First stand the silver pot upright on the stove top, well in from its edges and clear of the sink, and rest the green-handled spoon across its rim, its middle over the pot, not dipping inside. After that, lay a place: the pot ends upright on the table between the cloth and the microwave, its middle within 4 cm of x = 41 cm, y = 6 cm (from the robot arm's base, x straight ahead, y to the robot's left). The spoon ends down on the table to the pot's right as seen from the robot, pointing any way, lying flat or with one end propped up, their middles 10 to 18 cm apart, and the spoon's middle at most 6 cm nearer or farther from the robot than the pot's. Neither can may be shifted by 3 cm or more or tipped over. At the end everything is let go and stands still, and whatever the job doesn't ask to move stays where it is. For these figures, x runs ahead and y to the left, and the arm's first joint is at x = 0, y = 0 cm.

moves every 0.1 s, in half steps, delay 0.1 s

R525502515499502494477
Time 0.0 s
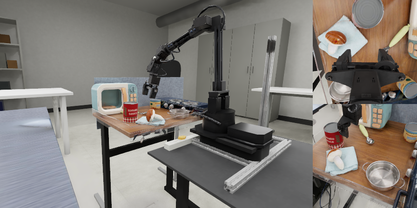C511 R490530444479598504442484580056

R553504528495506489477
R587502551496510483488
R618500568492516477500
R627510575493520475500
R623522573492522477500
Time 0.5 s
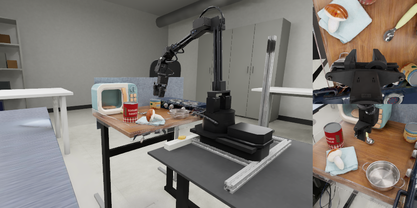C511 R508531456493600504441492581034

R599548552492520483500
R571564533493516489500
R541562514495510493500
R524554502494508495500
R512530497494504497500
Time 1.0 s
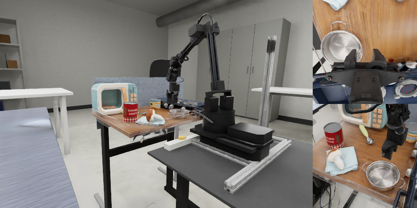C511 R520542464501600502447499585034

R511512495496504500500
R510502497
R510500497
R508500497
R508500497498506500500
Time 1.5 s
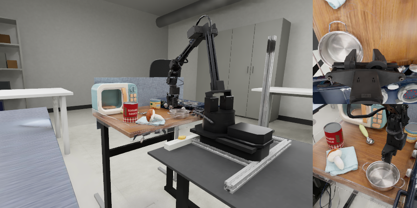C511 R521545464502600501447500585034

R506500499
R504498500
hold
hold
hold
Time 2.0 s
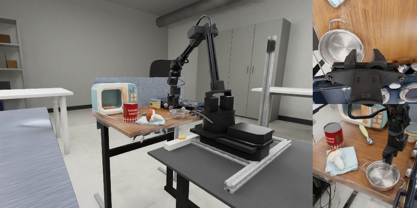C511 R522545464502600501448500585034

hold
R504514498
R510530497
R508534499
R506532499
R502526500
R500520500
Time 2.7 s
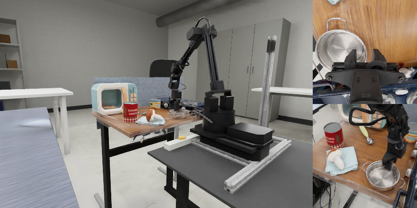C511 R524551464502600501449501586034

R500512500
R500506500
R500504502
hold
hold
hold
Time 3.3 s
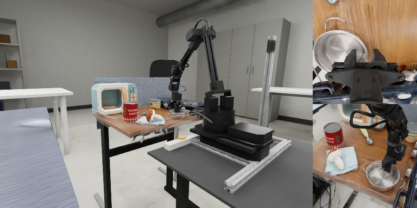C511 R524552464503600500449501586034

hold
hold
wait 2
R500500500498500500466
R498500500500500500466
R500500500500500500480
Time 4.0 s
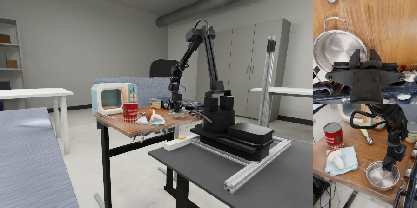C511 R524553464503600500449501586008

R498500500500498500493
R500500502500498500493
R500500500500500500493
R498460502
R500420502
R509386513
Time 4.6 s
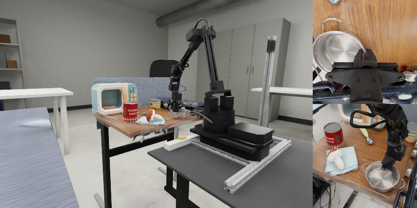C511 R524550463503600498449504586007

R515366534
R537390570506504503494
R556422598
R571462614502508500494
R578496617498508500494
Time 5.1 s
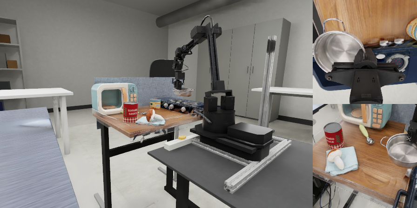C511 R531524481502600503447499585007

R570516600494508499494
R562520585494508499494
R539532548494504499494
R522542520
R508526505
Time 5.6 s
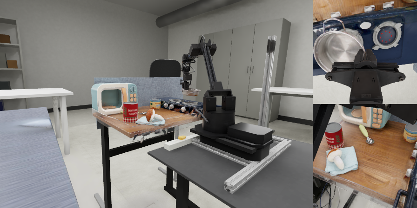C511 R543530498502600498450503586007

R502506502
hold
R500494500
R500494500
R500494500
R500496500
R502496500
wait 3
R501512506
R501526512
R501534512
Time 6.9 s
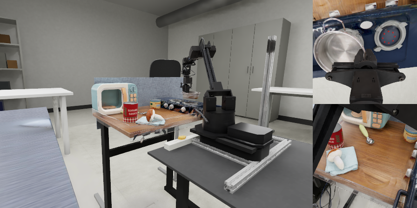C511 R543533500502600499450502586007

R501534506
R502526502
R500520500
R500516500
R500510498
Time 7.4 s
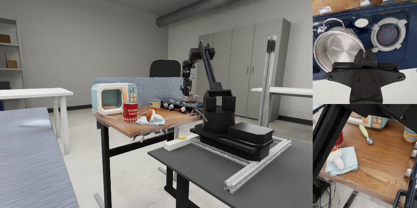C511 R543537501502600500450501586007

R502506498
R500504498
R500506498
R502504498
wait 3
R500500500500500498528
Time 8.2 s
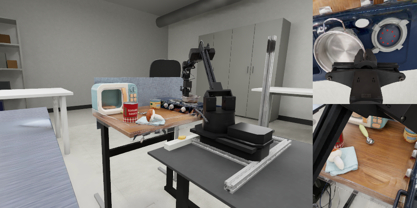C511 R543538501502600500450501586007

R500500500500500498528
R500500500500500500520
R500498500
R500470500
R500444500
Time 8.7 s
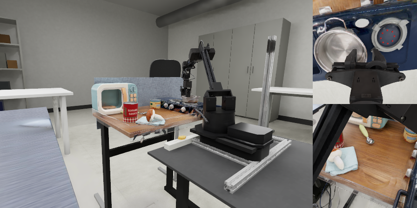C511 R543538501502600499450502586033

R459432484500508500500
R423430470502518500500
R388448454502522500500
R357468441502520500500
R348484432498518500500
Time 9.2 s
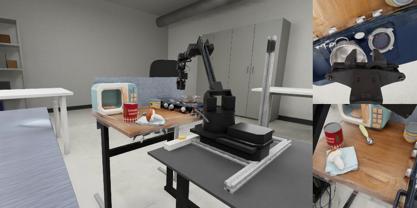C511 R529526494502600499470502595033

R348488432500518500500
R350494430500518500500
R353498429500518500500
R352508431502518500500
R353518429500518500500
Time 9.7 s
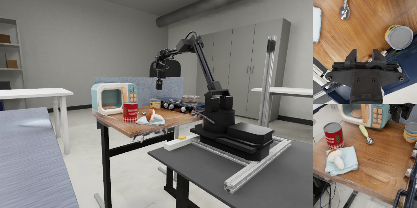C511 R501525481502600498494503600033

R362536432500516500500
R376560435500512498500
R409576450500508498500
R438582461498502498500
R468570477
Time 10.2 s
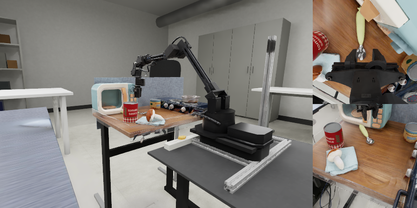C511 R473537469499600499511501599033

R485560486
R493534491
R495512489
R493502491
R493502491
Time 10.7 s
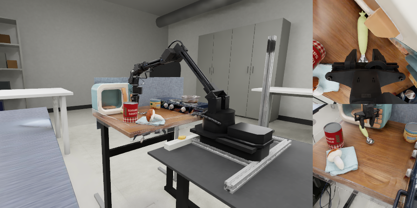C511 R472545468501600498511502599033

R493500493
R493500493
R495500493
R496500496
hold
hold
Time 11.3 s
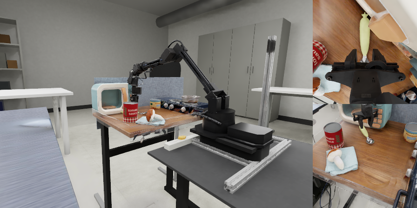C511 R472545467501600498510502599033

hold
R500520500500498500517
R496542498500498500517
R498550496498498500509
R500546496
R500534496
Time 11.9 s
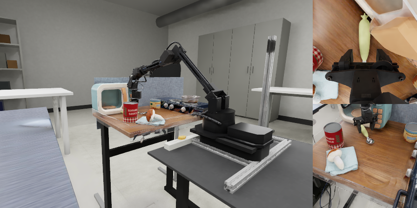C511 R471551468500600499510501599049

R500526496
R500514498
R500508498
R500504496
R500504498
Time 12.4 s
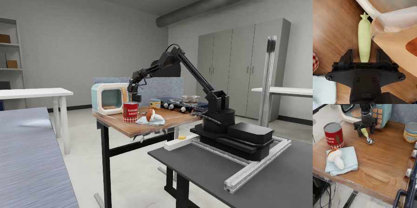C511 R471555467500600499510501599049

R498504498
hold
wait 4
R500502500500498500460
R502504500500498498460
R500502500500500500464
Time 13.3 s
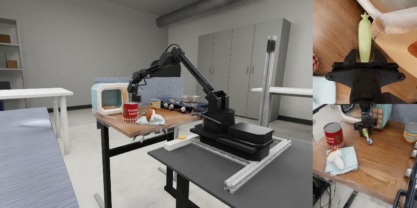C511 R471556467501600498510501600022

R500500498500500500479
R500502500500500500479
R500502498500500500479
R513474489
R526448481
R532424479
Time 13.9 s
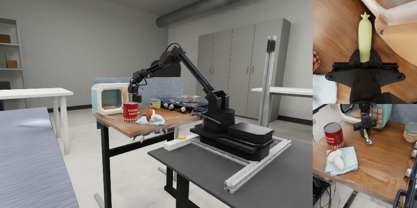C511 R473555465502600497510502600021

R531404487502498502490
R534386500502494502490
R539380512502492502490
R561386528504486502490
R586394541504484502490
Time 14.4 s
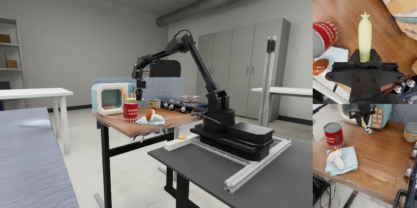C511 R481532462503600496496504600021

R617418554504478502490
R634444562504472502490
R648466566502472502490
R654480562500472500490
R658488563500474500490
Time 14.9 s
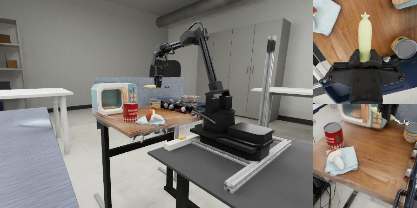C511 R509521476502600500462501593021

R657492558500474500490
R655498556500474500490
R653504554500474500490
R632512546500482500490
R611520536498488500490
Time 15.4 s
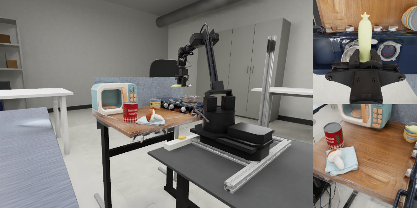C511 R541522489503600501434501575021

R570530521
R539540510
R518526502
R510506499
R510496501
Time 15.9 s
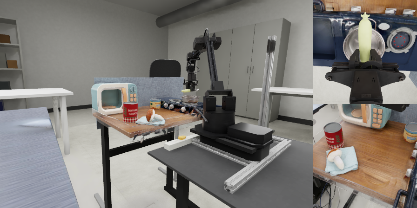C511 R548528491503600500432502573021

R510496503
R510496501
R512496501
R508496501
R504496500
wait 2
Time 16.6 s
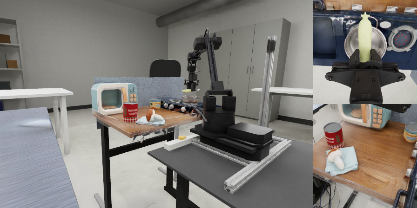C511 R550528491503600500433502574021

hold
R500514500
R500528498
R498530498
R500528498
R500524498
R500520496
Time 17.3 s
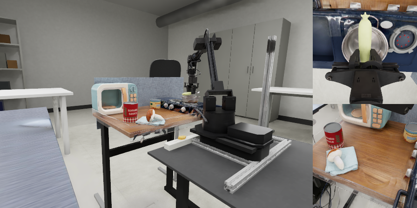C511 R550533492503600501433501574021

R500512498
R500506498
R500504498
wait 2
R500504500
hold
R500504498
hold
R500500500500498500515
R500500500500498500515
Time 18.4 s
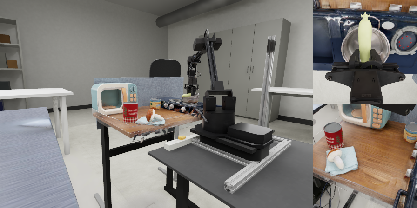C511 R550534492503600501432501574023

R500502500500500500513
R500498500
R500468500
R500440500
R496424498
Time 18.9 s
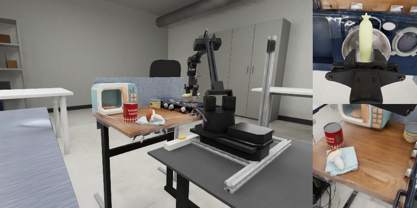C511 R550532491503600498432503574035

R492414499
R481434494
R467460487
R473476487
R481486494
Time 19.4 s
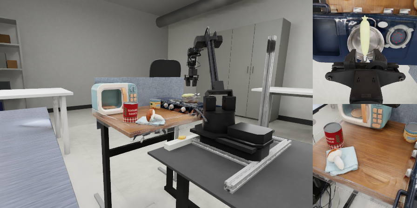C511 R548520491503600501434502575035

R488492497
R490494497
R490492495
R490492497
R494494497
R496496498
